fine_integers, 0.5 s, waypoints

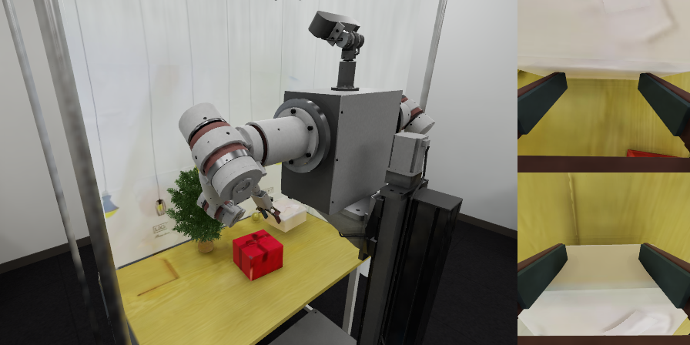R 472 -374 85, -4 9 -100, -100 -6 3, 78. L 458 -198 81, -6 -46 -88, -99 -6 10, 78. Camera -420 636 771, 72 -61 -34, -65 -76 0
47208,-37415,8476,-22569,21260,1401,7777,45847,-19816,8070,20043,-18318,3840,7820

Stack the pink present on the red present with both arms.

44392,-30920,13668,-22373,21351,1528,7802,43016,-14064,13366,20506,-18686,3091,7800
